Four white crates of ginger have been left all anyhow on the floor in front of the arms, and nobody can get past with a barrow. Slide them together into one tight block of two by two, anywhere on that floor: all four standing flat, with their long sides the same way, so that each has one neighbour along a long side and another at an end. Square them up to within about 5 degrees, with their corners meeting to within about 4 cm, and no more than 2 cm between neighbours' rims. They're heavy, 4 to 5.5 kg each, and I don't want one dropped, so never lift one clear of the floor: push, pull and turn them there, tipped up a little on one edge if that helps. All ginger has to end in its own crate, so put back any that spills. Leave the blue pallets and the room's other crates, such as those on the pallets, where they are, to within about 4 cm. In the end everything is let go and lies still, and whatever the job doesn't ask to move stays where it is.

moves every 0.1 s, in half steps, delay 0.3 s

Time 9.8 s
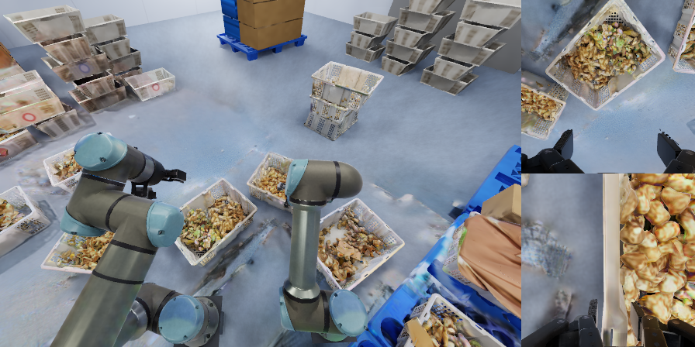C551 R543779410500600499548501588038 L421637353497589545400498497087

R500436500
R500436500
R500436500
R500458500
R501480503
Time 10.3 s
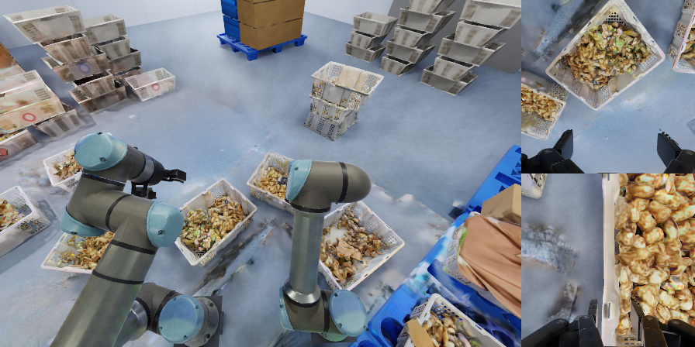C551 R543764410500600500548500588038 L421637353497589545400498497087

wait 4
R501512503
R501524503
R501534503
R502534501
R502534501
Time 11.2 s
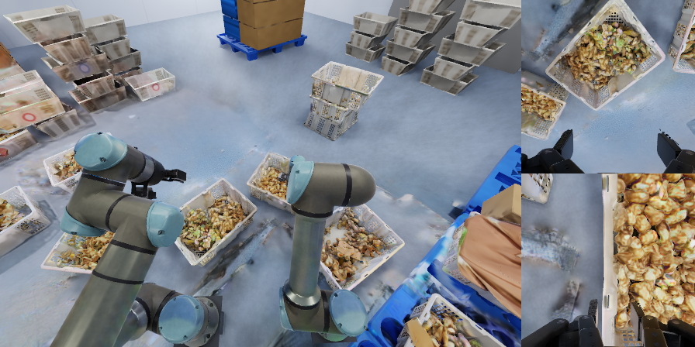C551 R543759410500600500548500588038 L421637353497589545400498497087

R504536501
R502530501
R502524501
R500518500
R500516500
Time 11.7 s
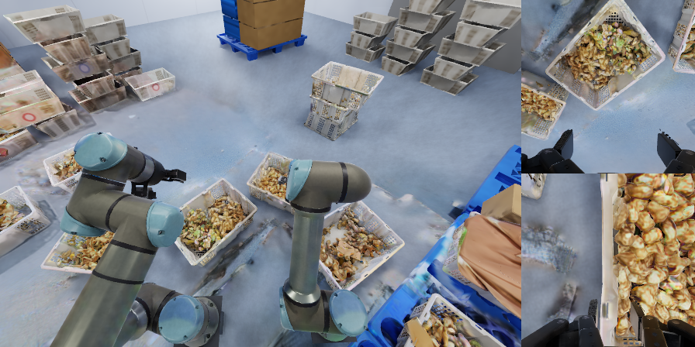C551 R543766411500600500548500588038 L421637353497589545400498497087

R500514500
R500512500
R500512500
R500512500
R500514500
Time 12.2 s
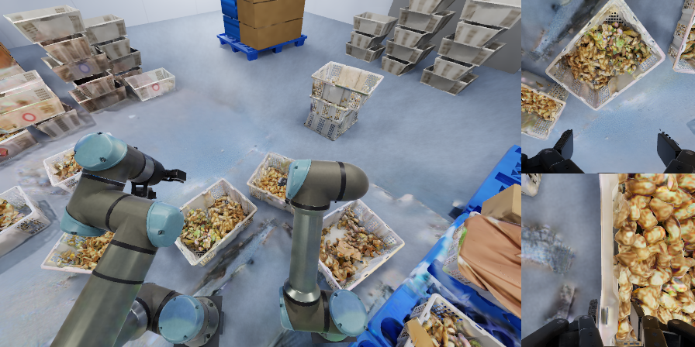C551 R543770411500600500548500588038 L421637353497589545400498497087

R500514500
R500514500
R500512500
R501512498
R501514498
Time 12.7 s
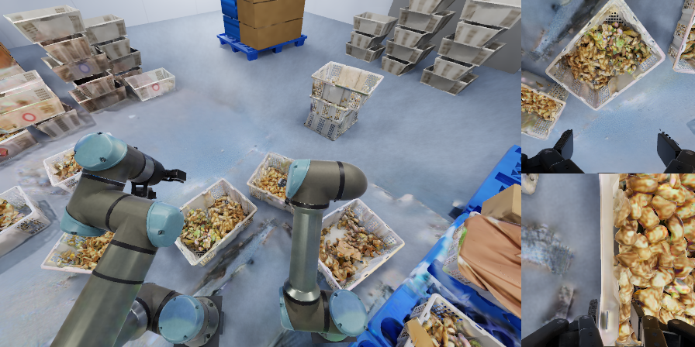C551 R543772411500600500548500588038 L421637353497589545400498497087

R501514498
R501512498
R500510500
R502510501
R502512501
